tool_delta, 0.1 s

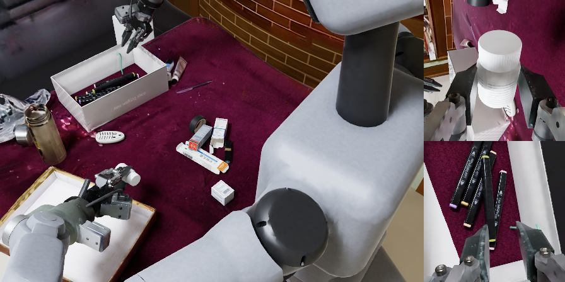R -254 746 1061, -49 87 1, -60 -34 72, 27. L -196 785 614, 35 42 84, -21 91 -36, 32. Camera 899, 0 74 68, 100 0 0

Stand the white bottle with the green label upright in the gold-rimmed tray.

R500500500500500500501 L502507485501489470468
